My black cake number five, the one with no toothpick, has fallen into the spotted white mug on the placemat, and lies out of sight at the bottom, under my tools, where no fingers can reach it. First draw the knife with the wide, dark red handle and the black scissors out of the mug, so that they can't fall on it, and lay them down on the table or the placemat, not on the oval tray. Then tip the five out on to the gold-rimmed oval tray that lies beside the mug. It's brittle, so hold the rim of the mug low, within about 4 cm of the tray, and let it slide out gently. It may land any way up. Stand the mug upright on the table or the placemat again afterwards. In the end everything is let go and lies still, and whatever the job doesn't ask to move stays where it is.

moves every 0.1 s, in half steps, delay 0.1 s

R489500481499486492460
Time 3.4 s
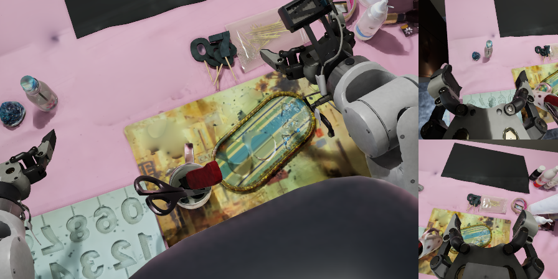C577 R535700342461557572587497550121e591696231 L424698297484559579597496522121e459692179

R477498459497472484460
R474496450497468480465
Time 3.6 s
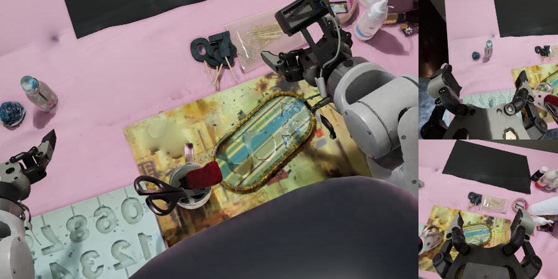C577 R533700339458559569583494555101e592695232 L424698297484559579597496522121e459692179

R474494452499468479484
R472494452497466480495
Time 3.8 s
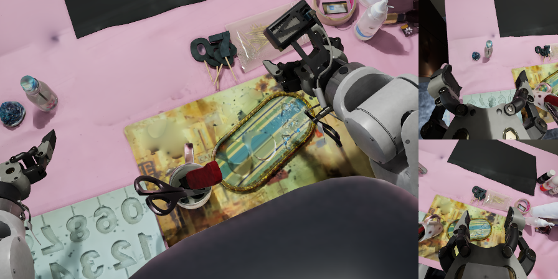C577 R531700334455563563576489564079e595695233 L424698297484559579597496522121e459692179

R472494452497466480500
R475492454499468479500e539484545
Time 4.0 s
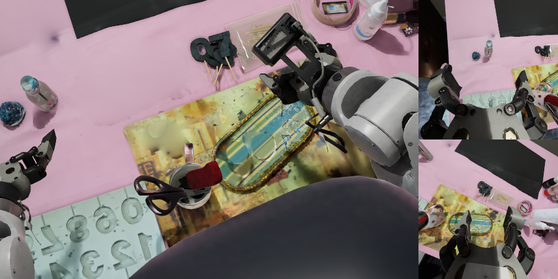C577 R528700329453568556566485573076e598694236 L424698297484559579597496522121e459692179

R472492452499466479500e544478552
R475494454499466479500
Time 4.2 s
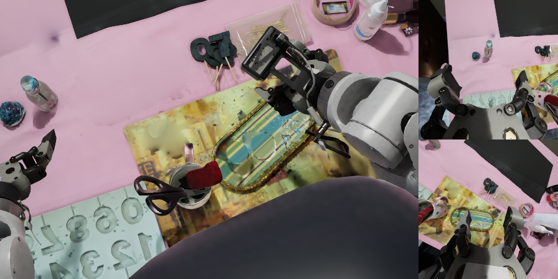C577 R525700324451572550556482581076e601693240 L424698297484559579597496522121e459692179

R475496454499466479500
R474496452499466479500e529472564
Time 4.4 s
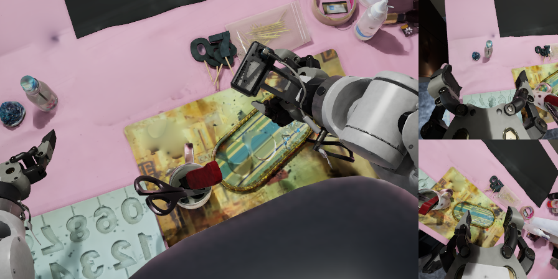C577 R522700319451576543545479587076e604691245 L424698297484559579597496522121e459692179

R472496452499466479500e541456581
R478498457501466478500
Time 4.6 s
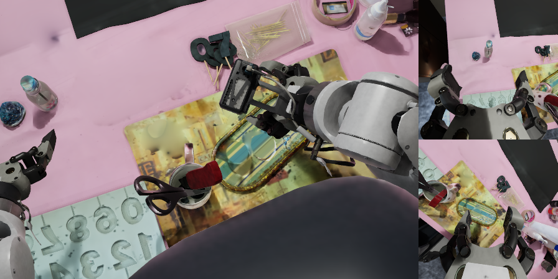C577 R520700314451579538536479591076e605689249 L424698297484559579597496522121e459692179

R478500457499466479500
R478500457498468477500e529420606
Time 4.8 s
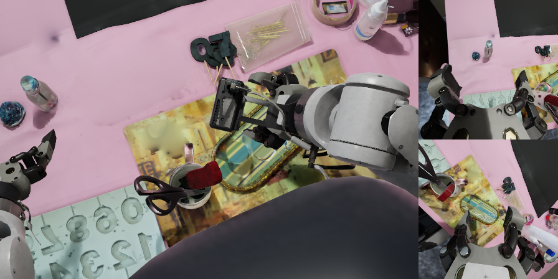C577 R516700308453583529519477595076e609683260 L424698297484559579597496522121e459692179

R481502460500468477500e515414607
R482500462503466478500
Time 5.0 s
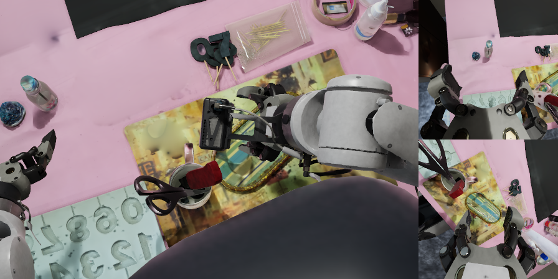C577 R513700302456587522506478597076e611676270 L424698297484559579597496522121e459692179

R480502462501468478500
R478500463500470481500e472430576
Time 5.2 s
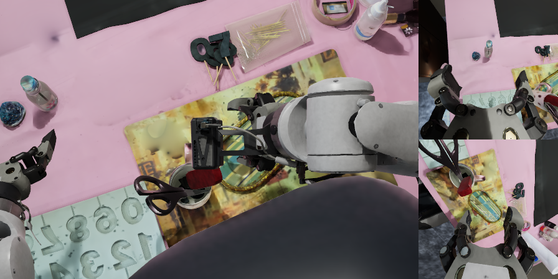C577 R511701297460590517493479598076e611669278 L424698297484559579597496522121e459692179

R482500473500474483500e470436564
R486498479502480487500
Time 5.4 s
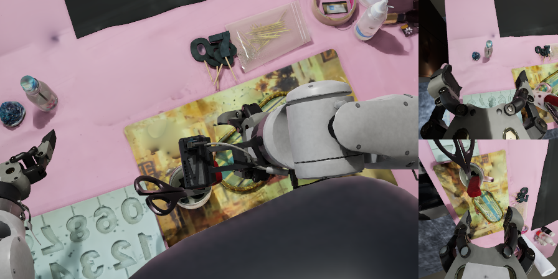C577 R509701293465593512482481596076e608663285 L424698297484559579597496522121e459692179

R490498489502490493500
R490498489500490494500e483470525
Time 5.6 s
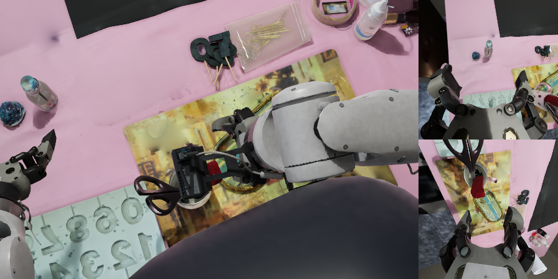C577 R508701291468594510476481595076e605659289 L424698297484559579597496522121e459692179

R491500486500490494500e484466527
R490498491502490493500
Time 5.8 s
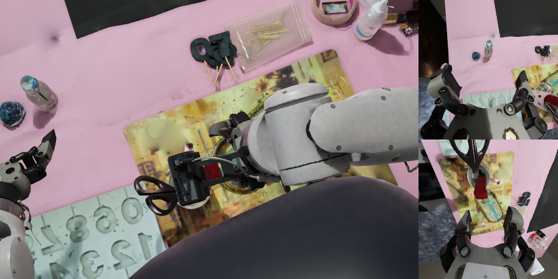C577 R507701289470595509472483594076e604657291 L424698297484559579597496522121e459692179

R492500488500490494500
R492500488499490496500e485472518
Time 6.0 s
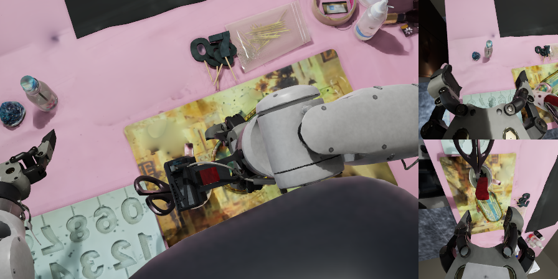C577 R507701288471596508468483593076e602655293 L424698297484559579597496522121e459692179

R493502487499492496500e487464522
R495500493502492493500
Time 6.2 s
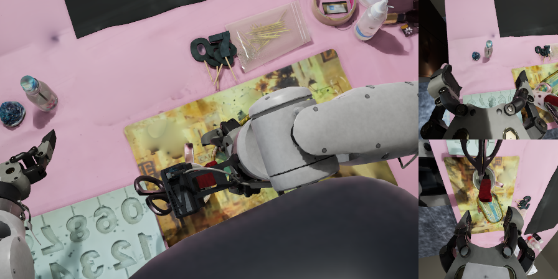C577 R506702286472596506465484592076e600653295 L424698297484559579597496522121e459692179

R497500497501496496500
Re496488506
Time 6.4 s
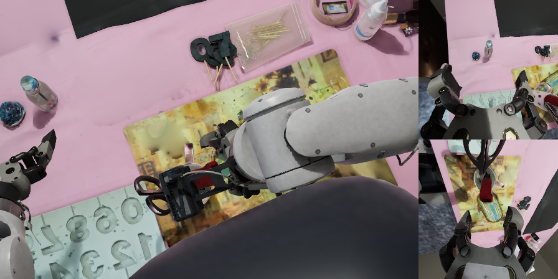C577 R506702286474596506463485592076e599651296 L424698297484559579597496522121e459692179

Re501490504
hold
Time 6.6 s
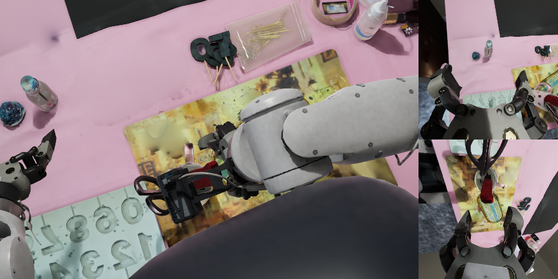C577 R505702285474597505462485591076e598650297 L424698297484559579597496522121e459692179

hold
hold
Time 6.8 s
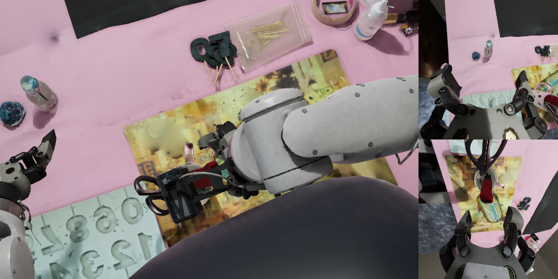C577 R505702286474597505462485591076e598650297 L424698297484559579597496522121e459692179

R489528500503498497500
R478554499506494494500
R473568490504492492500
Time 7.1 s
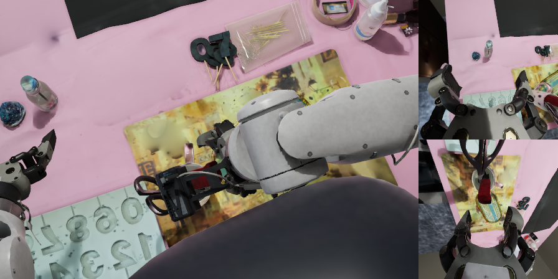C577 R504705287476597507462483591076e597651297 L424698297484559579597496522121e459692179

R474568488503492490500e452494513
R481554490502494493500e464480517
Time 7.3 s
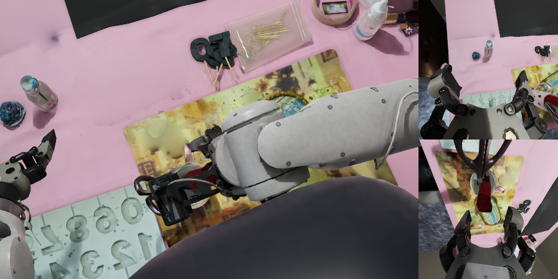C577 R502710287477597508460483590076e594653297 L424698297484559579597496522121e459692179

R489534500503496497500
R494528502
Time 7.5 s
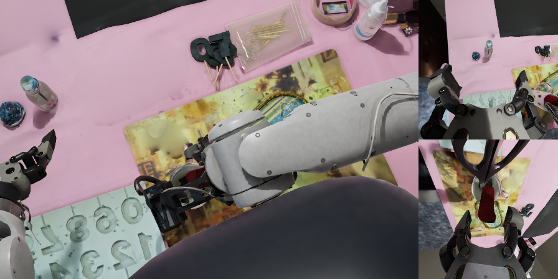C577 R500717285480598508457484589076e589651299 L424698297484559579597496522121e459692179

R495528498e487486507
R498520494500500500460e490484508
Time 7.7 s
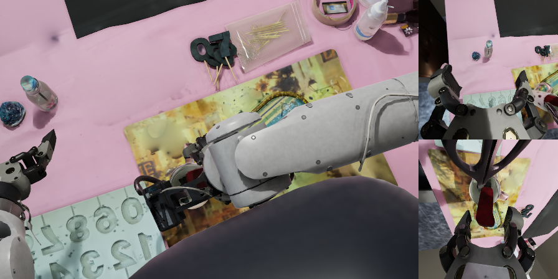C577 R499719285480598509457483589076e588650299 L424698297484559579597496522121e459692179

R500504500502500499460
R498500501500500500460
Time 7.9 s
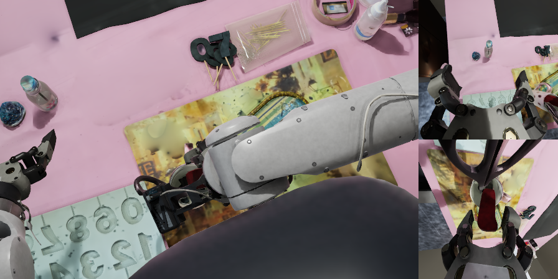C577 R499721285480598509457483589065e588649300 L424698297484559579597496522121e459692179

R497500499500498500460
R497500499500498500461
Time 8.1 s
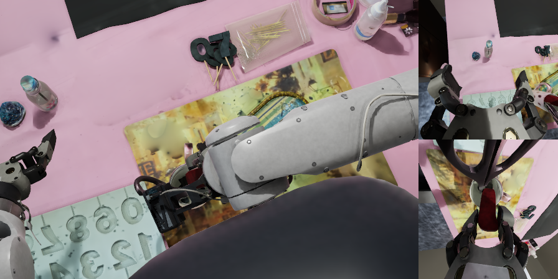C577 R499721285480598509457483589040e588649300 L424698297484559579597496522121e459692179

R499498498500498500461
R499500498500500500461
